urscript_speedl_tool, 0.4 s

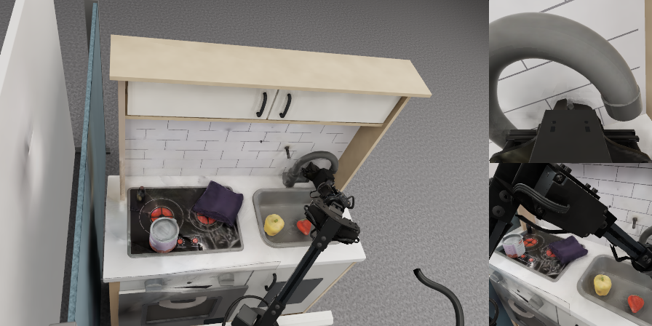R 385 830 706, -14 25 96, 95 32 6, 7. Camera 948, 17 76 63, 97 -22 0

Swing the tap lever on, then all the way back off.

speedl(in_tool([-0.014, 0.006, -0.042, -0.33, 0.36, 0.25]), a=5)
rq_move(242)
